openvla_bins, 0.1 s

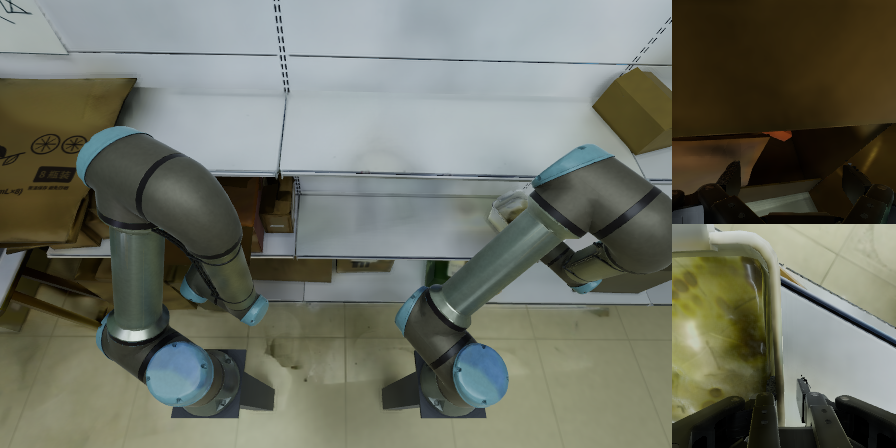R 630 21 1259, -2 18 98, -89 44 -10, 20. L -408 -26 1107, -45 -26 86, -89 13 -43, 88. Camera 1193, 2 -48 -87

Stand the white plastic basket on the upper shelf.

128 128 129 128 128 128 60 128 128 128 128 128 128 255
